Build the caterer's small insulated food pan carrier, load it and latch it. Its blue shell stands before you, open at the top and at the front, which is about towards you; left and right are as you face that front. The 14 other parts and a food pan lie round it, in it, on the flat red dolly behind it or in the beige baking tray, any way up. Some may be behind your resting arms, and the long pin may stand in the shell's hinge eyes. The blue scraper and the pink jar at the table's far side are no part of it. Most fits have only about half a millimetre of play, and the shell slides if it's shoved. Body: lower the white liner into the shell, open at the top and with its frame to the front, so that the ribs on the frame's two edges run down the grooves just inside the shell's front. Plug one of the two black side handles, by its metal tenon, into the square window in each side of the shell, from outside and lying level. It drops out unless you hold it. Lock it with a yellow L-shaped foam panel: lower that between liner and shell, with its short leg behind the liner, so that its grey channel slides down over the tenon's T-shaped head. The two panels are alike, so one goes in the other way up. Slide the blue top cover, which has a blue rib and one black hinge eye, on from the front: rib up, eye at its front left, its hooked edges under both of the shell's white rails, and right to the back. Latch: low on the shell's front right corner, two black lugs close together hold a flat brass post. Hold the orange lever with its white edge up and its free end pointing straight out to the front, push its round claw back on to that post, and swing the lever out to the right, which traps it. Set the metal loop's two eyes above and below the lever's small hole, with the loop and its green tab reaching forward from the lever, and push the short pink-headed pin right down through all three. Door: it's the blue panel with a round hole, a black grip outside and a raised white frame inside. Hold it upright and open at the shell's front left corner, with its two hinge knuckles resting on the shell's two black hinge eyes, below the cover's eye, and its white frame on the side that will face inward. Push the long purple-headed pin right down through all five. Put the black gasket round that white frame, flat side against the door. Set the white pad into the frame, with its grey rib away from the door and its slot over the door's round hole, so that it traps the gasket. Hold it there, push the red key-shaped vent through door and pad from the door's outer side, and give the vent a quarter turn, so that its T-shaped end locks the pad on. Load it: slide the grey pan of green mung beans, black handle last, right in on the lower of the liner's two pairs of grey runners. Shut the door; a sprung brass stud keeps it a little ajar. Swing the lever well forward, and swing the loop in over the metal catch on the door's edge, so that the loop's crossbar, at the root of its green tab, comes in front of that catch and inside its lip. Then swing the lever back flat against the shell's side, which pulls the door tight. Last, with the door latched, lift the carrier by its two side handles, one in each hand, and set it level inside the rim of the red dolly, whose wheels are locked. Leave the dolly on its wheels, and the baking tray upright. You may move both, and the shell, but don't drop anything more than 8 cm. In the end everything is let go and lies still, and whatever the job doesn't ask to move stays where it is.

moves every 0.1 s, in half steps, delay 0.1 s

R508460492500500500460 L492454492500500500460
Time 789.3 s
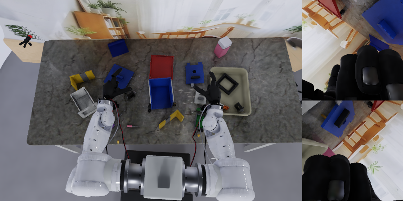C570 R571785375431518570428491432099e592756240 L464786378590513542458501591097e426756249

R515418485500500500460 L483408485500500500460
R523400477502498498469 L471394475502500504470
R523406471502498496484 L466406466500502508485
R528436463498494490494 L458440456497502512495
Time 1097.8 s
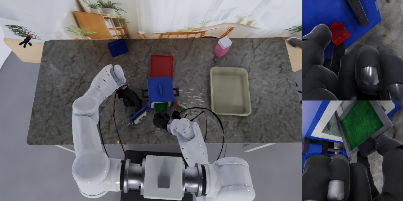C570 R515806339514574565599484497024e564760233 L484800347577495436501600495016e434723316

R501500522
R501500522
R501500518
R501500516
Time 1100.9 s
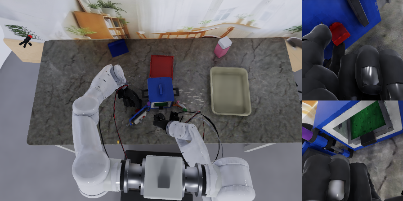C570 R517802341516553583592462506077e572759232 L484800347577495436501600495016e434723316

R498482496525480479500
R498482496523480479500
R500482496523482477500
R498480498525482477500
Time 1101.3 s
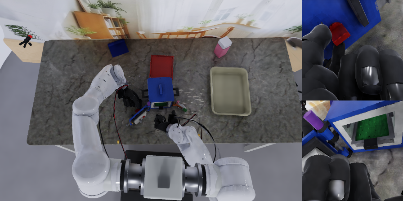C570 R517799340512535593583445510077e579758232 L484800347577495436501600495016e434723316

R498480498523482479500
R498482498523482479500
R500480500525482477500
R500482498523482477500
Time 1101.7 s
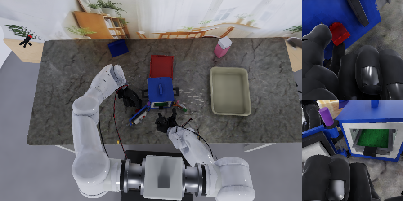C570 R518795340504517599571430509077e586757233 L484800347577495436501600495016e434723316

R498480498523480479500
R498484502521482481500
R500488506519486483500
R497494516510494492500
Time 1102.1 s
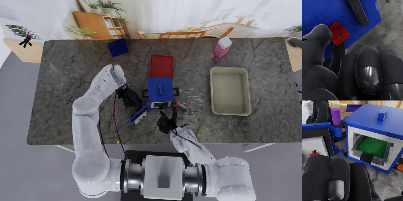C570 R518791341493501600558419504077e591755235 L484800347577495436501600495016e434723316

R497500524
R495500530
R498500534
R498500532
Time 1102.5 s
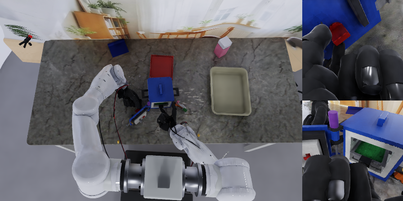C570 R518791345491499600556418504077e591756238 L484800347577495436501600495016e434723316

R498498532
R497498530
R499498526
R499500520
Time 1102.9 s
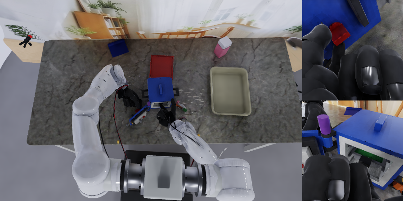C570 R517791350491499600556418504077e589757242 L484800347577495436501600495016e434723316

R499500512
R499500512
R499500516
R499500518
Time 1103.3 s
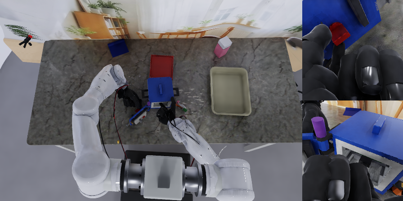C570 R517791353491499600556418504077e588758244 L484800347577495436501600495016e434723316

R499500518
R498500510
R500500506
hold
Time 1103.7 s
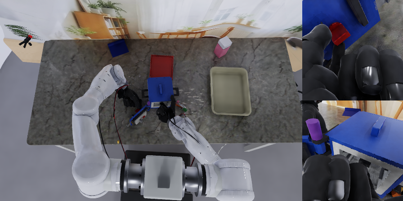C570 R517791355491499600556417504077e587758246 L484800347577495436501600495016e434723316

hold
hold
hold
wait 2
R501498478
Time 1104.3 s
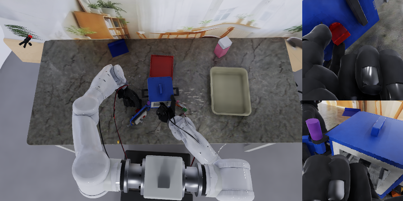C570 R517791355492499600556418504077e587758246 L484800347577495436501600495016e434723316

R504498456
R500502462
R498504464
R500498462
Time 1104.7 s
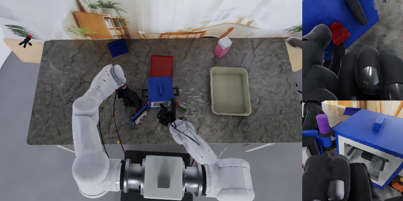C570 R518791350492498600556417503077e589757242 L484800347577495436501600495016e434723316

R498500458
R497502474
R497502478
R499500478
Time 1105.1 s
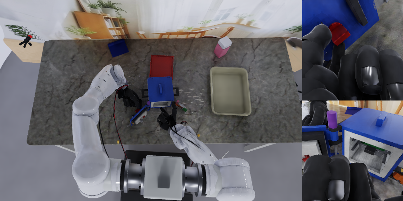C570 R518791345492498600556417503077e591756238 L484800347577495436501600495016e434723316

R497500476
R497500478
R497500478
R499500480
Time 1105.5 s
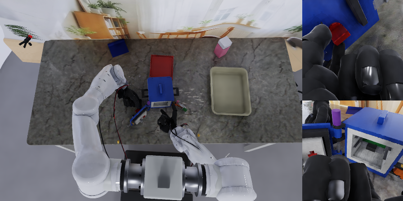C570 R518791342492498600556417503077e592755235 L484800347577495436501600495016e434723316

R499500482
R497500486
R496500492
R496498494
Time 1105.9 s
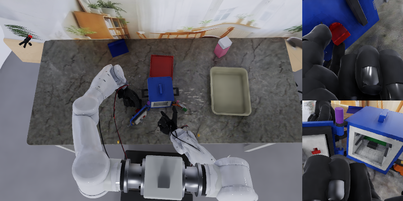C570 R519791339492498600556417503077e593754234 L484800347577495436501600495016e434723316

R498498496
R498500496
R498500494
R498500496
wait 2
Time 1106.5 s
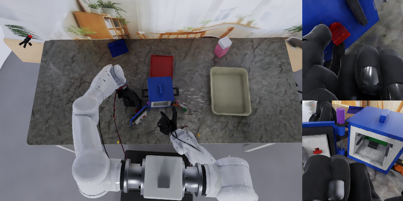C570 R518791339492498600556418503077e593754233 L484800347577495436501600495016e434723316

hold
L500506502
L500512504
L496514506504494500500
L492512510506490500500
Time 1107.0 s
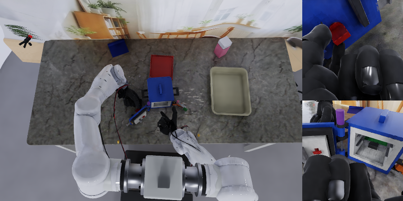C570 R518791339492498600556418503077e593754233 L484802348577496436502600496016e435723316

L487504513512482499500
L483504515516474499500
L482500505510484500500
L484500501508488502500
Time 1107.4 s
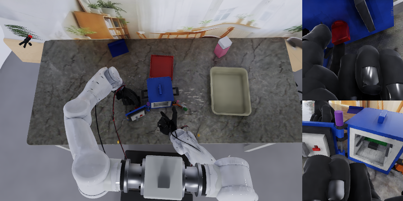C570 R518791339492498600556418503077e593754233 L483802351585500447503600505016e425722313

L484500507512484501500
L482500507512482499500
L482500505510482500500
L484498505510484500500
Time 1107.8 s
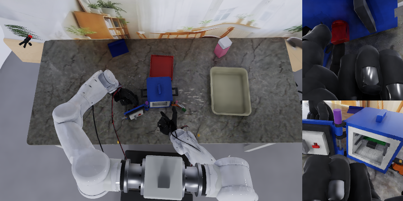C570 R518791339492498600556418503077e593754233 L481802353590504457502599513016e416721308

L484498507512484499500
L490498504508488500500
L494498498
hold
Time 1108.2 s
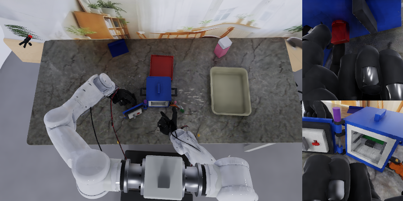C570 R518791339492498600556418503077e593754233 L479801354594506466501598519016e410720303

hold
hold
hold
L498506500500500500518
L500510500500500500518
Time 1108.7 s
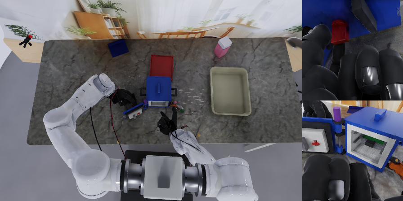C570 R518791339492498600556418503077e593754233 L478801354594506467501598520021e410720303

L502514498500500500509
L498518496
L498514496
L498508496
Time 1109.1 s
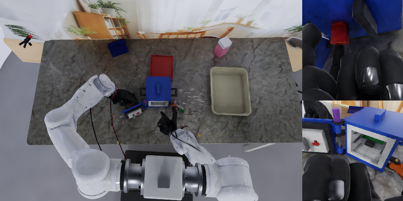C570 R518791339492498600556418503077e593754233 L479803355594505467501598520033e410721303

L498506496
L498506496
L498506496
L498506496
L498506496
L498504498
hold
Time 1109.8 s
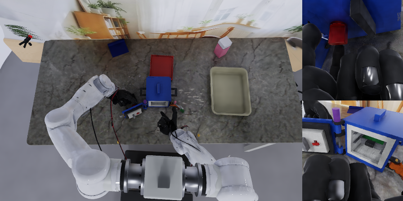C570 R518791339492498600556418503077e593754234 L478803354594506467501598520033e411721303

hold
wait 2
R516480495504486496470 L491500520500500500485
R534458492508472492470 L480500541500500500485
R544462498510472490491 L480468533500498500494
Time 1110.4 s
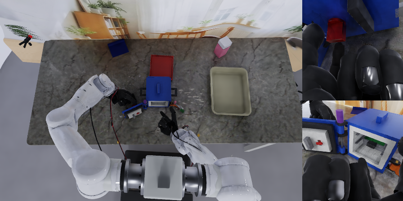C570 R519788338484497599555417507054e597752234 L477804356594505466501598519024e411721304

R540476502510476490500 L485438515498496500500
R534484502508478492500 L486424505498496498500
R536490506508476492500 L487440479490496496500
R540496508510474490500 L486458451482494495500
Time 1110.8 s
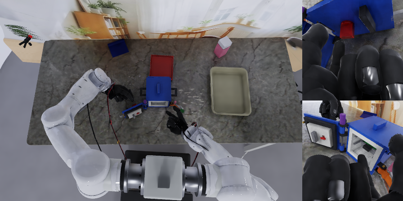C570 R526784337465494594549413512048e610745236 L474794358595504468501599516020e408717303

R538500508508480490500 L488474451484494495500
R542502508508476490500 L496488464492496498500
R544500508510470490500 L507496476
R555502511511468487500 L513498473500490498500e478508467
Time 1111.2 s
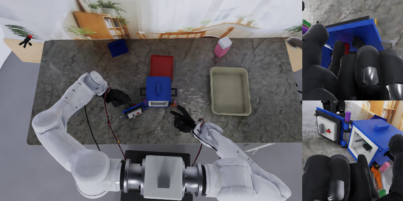C570 R533783337447491584541410516048e619737240 L472790349596500471502600508020e402714298

R553502511509468488500 L514498467500480498500e468508452
R555504511509468486500 L516498459498470498500
R553502511511468487500 L520498455498466500500
R553502513509468488500 L524498453498464500500
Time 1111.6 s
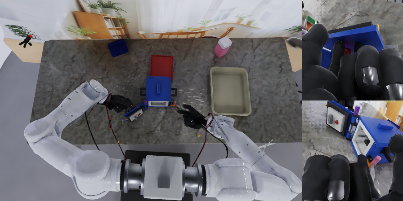C570 R542783338427490567529406518048e626729246 L475790344599500489501600508020e396715289

R553502511509468488500 L530498455498464498500
R547502514510468490500 L534498458498466498500
R543506514510470490500 L538498462500464500500
R533510518510470490500 L540498468500464500500
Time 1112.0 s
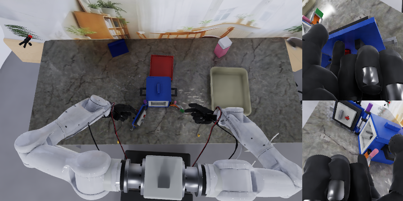C570 R551784339411493546517403517048e628725252 L481790337599500517499600508020e391714278

R523516519510468490500e499494554 L543498470498466498500
R511522523510468490500e491500563 L547498480498464498500
R505526524509466488500 L549498484500464498500
R497528526510466490500 L553496487500466496500
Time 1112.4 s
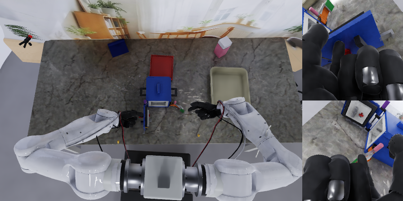C570 R555788341402498522505401513048e627725263 L489790334590500544496600508020e391717274

R493530528510468492500 L552496493498464496500e526556493
R491530528510468492500 L550496500498464498500e534566496
R491532526510468490500 L550496506498464496500
R491530526510466490500 L549496514498464496500
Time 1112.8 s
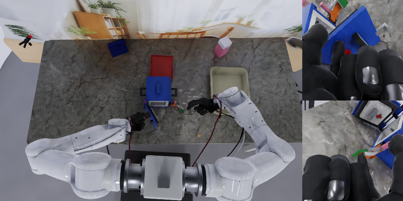C570 R554795345400505497495400506048e621727276 L498790335574499567494600507020e396727274

R491530524508466490500 L545498518500462498500
R493532526508468490500 L541498524500462498500
R493530524510470492500 L535500522498468498500
R495518516506480494500 L523498517500480498500
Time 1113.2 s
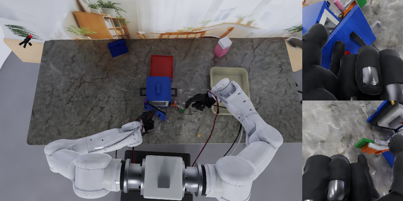C570 R552802349405513473487401497048e614728288 L506790339553499585493600505020e407740276

R496506508502494498500 L517498517500482498500
R500502504 L511500519500480500500
L513498517500484498500
L509498516500488498500
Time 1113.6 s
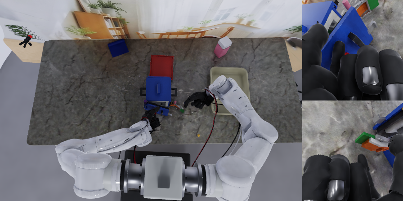C570 R552803351407516468485401494048e610728292 L509789342540499591493600504020e416747277

L507498516500488500500
L505498516500486500500e528518497
L507496516500488500500e528518497
L505500512500490500500
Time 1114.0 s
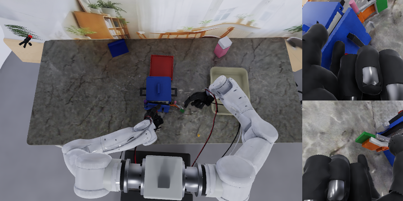C570 R552803351406516468485401494048e610728292 L511789345532499595493600504020e421750278

L502500508500494500500
hold
hold
hold
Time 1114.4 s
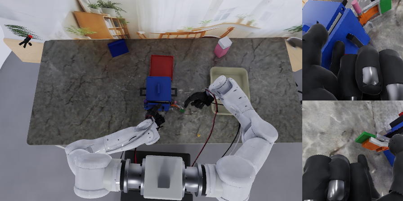C570 R552803351406515468486401494048e611728292 L511789346529499596493600503020e423751277

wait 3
R502498496500502500500 L499500476
R502498492498506500500 L498500450
R502500494 L472506461500504500500
L443508489
L424508508502504502500e435464471
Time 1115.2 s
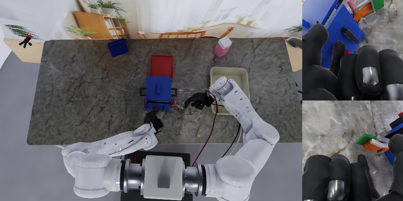C570 R552803350406515470486401496048e612728290 L508789341529498596493600504020e419749274

L426506508502506502500e436462469
L424508506500506502500
L426506508502506502500
L433508523502506502500
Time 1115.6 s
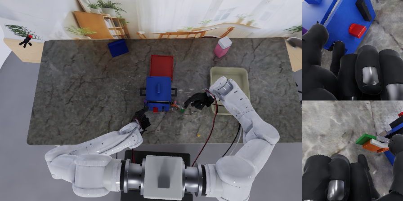C570 R552803350406515471486401496048e612728290 L493791343533497594493600505020e406741269

L440514537500508502500
L446512543502508504500
L459510554500510502500
L471514563496514498500
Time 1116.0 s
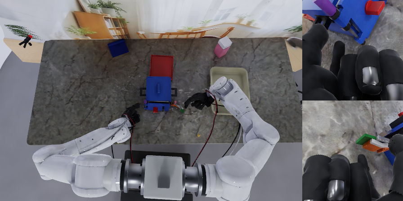C570 R552803350406515471485401496048e612728290 L482793350539497592493600506020e399734269

L473510569498512498500
L480506547500506500500e502502508
L488504537500504498500e506506506
L494508532496506494500
